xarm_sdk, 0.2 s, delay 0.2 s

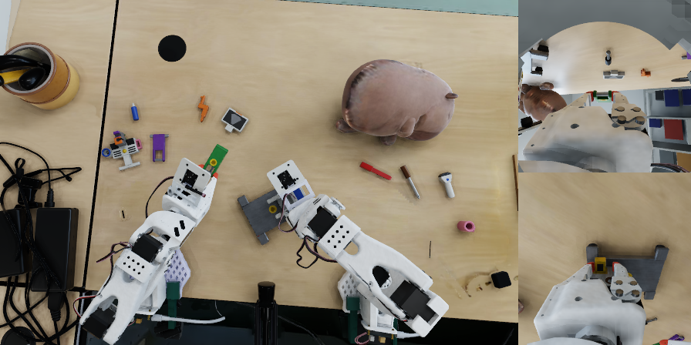R 108 -52 35, 9 6 -99, -56 83 0, 23. L 164 114 63, 75 -40 -52, 47 88 0, 21. Camera 101 17 669, 12 1 -99, 7 -100 0
right.set_servo_cartesian([107.9, -52.1, 34.6, 179.9, 6.2, -146.2])
right.set_gripper_position(168)
left.set_servo_cartesian([164.2, 113.8, 62.7, -179.6, 58.4, 152.4])
left.set_gripper_position(155)

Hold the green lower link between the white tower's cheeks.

right.set_servo_cartesian([92.9, -61.3, 60.3, 179.9, 6.4, -146.3])
right.set_gripper_position(164)
left.set_servo_cartesian([164.0, 113.8, 62.6, -179.7, 58.3, 152.3])
left.set_gripper_position(111)
